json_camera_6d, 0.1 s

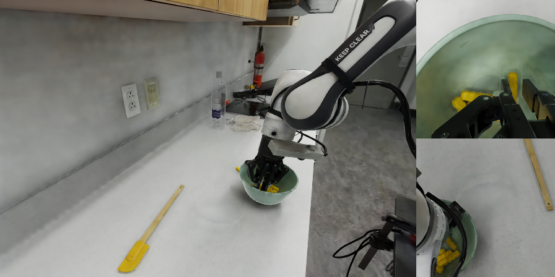R 154 154 607, -21 94 26, -95 -14 -28, 21. Camera 456, 1 -88 -47
{"arm": {"position": [0.154, 0.154, 0.607], "rotation": [0.227, 0.304, -0.925, -0.951, -0.136, -0.278], "gripper": 0.021}}

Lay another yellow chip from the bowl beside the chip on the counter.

{"arm": {"position": [0.154, 0.155, 0.608], "rotation": [0.227, 0.303, -0.926, -0.951, -0.136, -0.278], "gripper": 0.020}}
